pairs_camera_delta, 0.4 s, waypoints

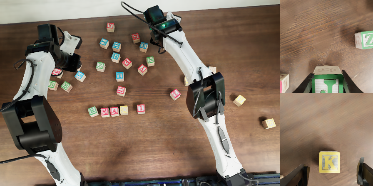R 118 -216 960, 23 -12 97, 92 36 -17, 59. L -254 -117 915, 16 0 99, 96 25 -15, 30. Camera 902, -4 -34 -94

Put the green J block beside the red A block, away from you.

R: position x=+0 y=+0 z=+0 rotation rx=-0.1 ry=+0.0 rz=+0.0 grip=-1 | L: position x=+92 y=+111 z=-81 rotation rx=+2.3 ry=-5.5 rz=-13.5 grip=-30
